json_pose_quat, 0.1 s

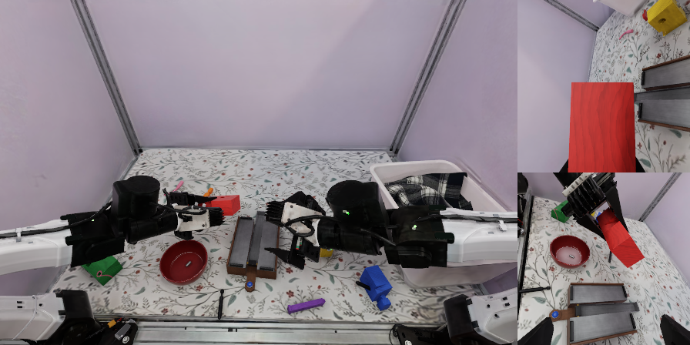R 146 -20 232, 42 80 -43, 88 -25 40, 93. L 228 131 206, 62 -70 -36, -58 -10 -81, 36. Camera -172 9 649, 77 2 -64, 2 -100 -1
{"right": {"position": [0.146, -0.020, 0.232], "rotation": [0.162, -0.605, -0.591, -0.508], "gripper": 0.093}, "left": {"position": [0.228, 0.131, 0.206], "rotation": [0.059, -0.483, 0.668, -0.564], "gripper": 0.036}}

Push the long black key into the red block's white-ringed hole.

{"right": {"position": [0.140, -0.017, 0.258], "rotation": [0.260, -0.638, -0.502, -0.523], "gripper": 0.094}, "left": {"position": [0.201, 0.111, 0.259], "rotation": [0.099, -0.363, 0.666, -0.644], "gripper": 0.000}}
